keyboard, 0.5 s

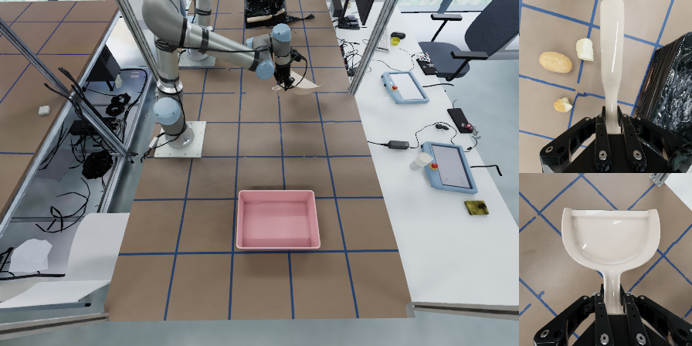R 126 841 995, 12 99 9, 70 -2 -71, 30. L 87 853 1737, -1 100 0, -28 0 96, 25. Camera 998, -1 88 48, 100 1 0

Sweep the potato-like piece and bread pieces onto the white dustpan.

R> a17 f16 w124 q30 j1 x30 L> x25
